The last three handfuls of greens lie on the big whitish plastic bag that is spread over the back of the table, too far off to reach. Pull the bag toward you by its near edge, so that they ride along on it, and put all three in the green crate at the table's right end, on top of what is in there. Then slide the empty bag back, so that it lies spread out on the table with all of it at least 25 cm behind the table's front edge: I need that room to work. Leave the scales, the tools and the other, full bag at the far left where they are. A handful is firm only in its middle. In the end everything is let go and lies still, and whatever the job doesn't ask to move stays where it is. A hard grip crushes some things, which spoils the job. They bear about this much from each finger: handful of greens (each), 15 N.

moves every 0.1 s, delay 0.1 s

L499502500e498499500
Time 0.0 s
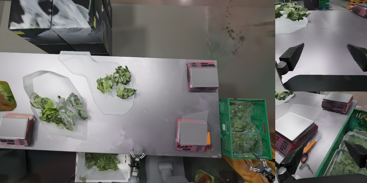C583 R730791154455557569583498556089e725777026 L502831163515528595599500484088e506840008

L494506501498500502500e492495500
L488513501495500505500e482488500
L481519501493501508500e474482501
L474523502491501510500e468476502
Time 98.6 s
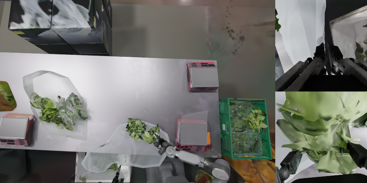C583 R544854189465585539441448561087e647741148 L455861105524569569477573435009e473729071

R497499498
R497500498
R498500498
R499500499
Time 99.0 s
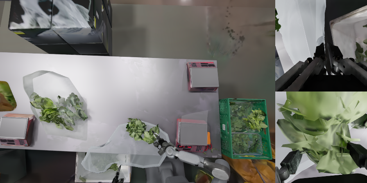C583 R543854188465585539441448561088e647741149 L455861105524569569477573435009e473729071

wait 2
R499500500500501500495
R500500500500501500495
R500500500500500500495
R500500500500500500505
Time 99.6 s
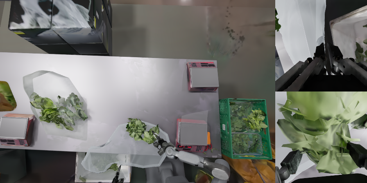C583 R543854188465585539441448561087e647741149 L455861105524569569477573435009e473729071

hold
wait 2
R500490501
R500480501
R500465502
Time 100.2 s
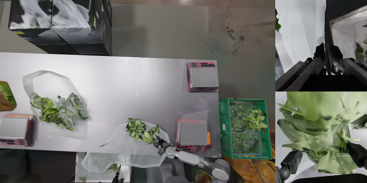C583 R543852188465586538441448562087e648738147 L455861105524569569477573435009e473729071

R500456502
R508451503
R516449504
R526456505
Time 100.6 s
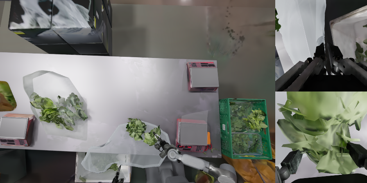C583 R547835188465586538440449562087e653730142 L455861105524569569477573435009e473729071

R529464505
R528474503
R524480504
R514489502e510489489
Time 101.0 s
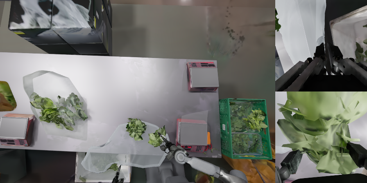C583 R557824189465585538441448562087e663724137 L455861105524569569477573435009e473729071

R506496502e502493493
R502499501
hold
hold
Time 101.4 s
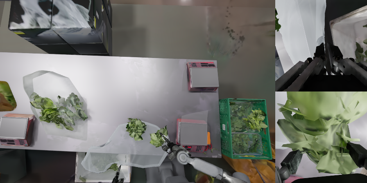C583 R558823189465585539441448562087e666723135 L455861105524569569477573435009e473729071

hold
R503496506501500501500e504500499
R512485521502502503500e515502498
R527468542504505504500e530505495
R547452563506508506500e543508490
R568441576507510508500e555512485
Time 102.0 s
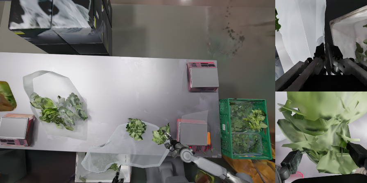C583 R567813202463582544445442561087e676725132 L455861105524569569477573435009e473729071

R597437583507513507500e563517479
R627440583507517506500e568524473
R586464551505512504500e542516482
R603471543504513503500e543520477
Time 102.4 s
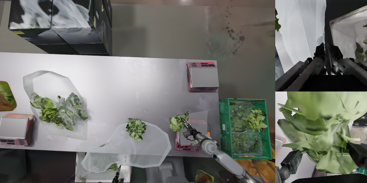C583 R606792232466574558462433564087e698732124 L455861105524569569477573435009e473729071

R644475539503515501500e553530468
R620478535503515503500e542525474
R628492519501516502500e538528471
R659507502498517499500e543537463
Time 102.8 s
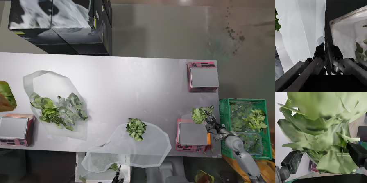C583 R649787242476573564469432566087e714741114 L455861105524569569477573435009e473729071

R632505503499517502500e534530470
R626518486497516502500e528531469
R643533465494516499500e529538463
R618528472495516501500e523532470
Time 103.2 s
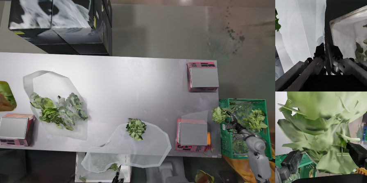C583 R710793238493576565485435575087e725753103 L455861105524569569477573435009e473729071

R600536463494514502500e517530472
R600544450492512500500e515532470
R617557436490517502500e516538464
R582548446492513503500e510529473
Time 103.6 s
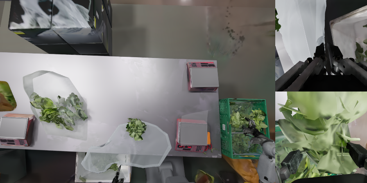C583 R751811219504583556501444583087e733766092 L455861105524569569477573435009e473729071

R543526468496507502500e505517484
R517511486499503501500e502507493
R504501497
hold
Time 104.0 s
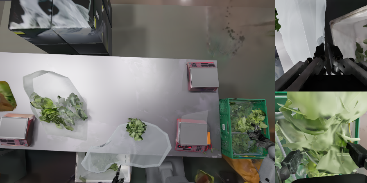C583 R762818211506585553507447584087e735772086 L455861105524569569477573435009e473729071

hold
hold
R500510500
R500520500
R500533498
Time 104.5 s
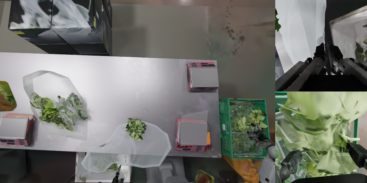C583 R762821212506584554507446584087e735772085 L455861105524569569477573435009e473729071

R500539497
R499531497
R499527497
R499523499
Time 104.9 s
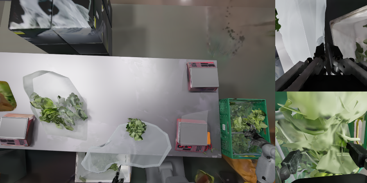C583 R762832212506584554507446584086e736775084 L455861105524569569477573435009e473729071

R500525497
R500521497
R500514498
R500511499
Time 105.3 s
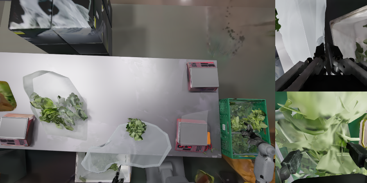C583 R762839211506585553507447584086e736775083 L455861105524569569477573435009e473729071

R500510499
R500510499
R500508499
R500507499
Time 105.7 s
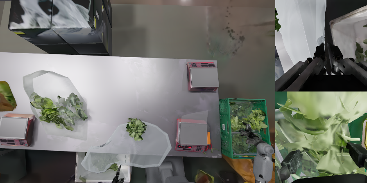C583 R762842211506585553507447584086e736775083 L455861105524569569477573435009e473729071

R500507499
R500507499
R499506499
R499504499
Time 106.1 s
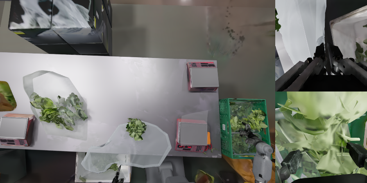C583 R762844211506584553507446584086e736775083 L455861105524569569477573435009e473729071

R499503499
R500503499
R500503499
R500502499
R500502499
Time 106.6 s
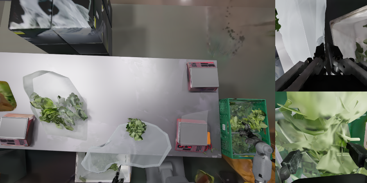C583 R762845211506584553507446584086e736775083 L455861105524569569477573435009e473729071

R500502499
hold
hold
R500501499499500500514
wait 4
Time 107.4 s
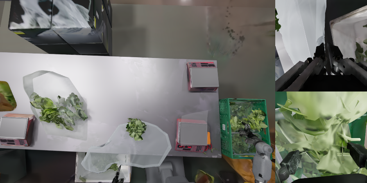C583 R762845211506585553507447585088e736775084 L455861105524569569477573435009e473729071

hold
R507499499
R513498498
R516494496
R514489496
R508476492
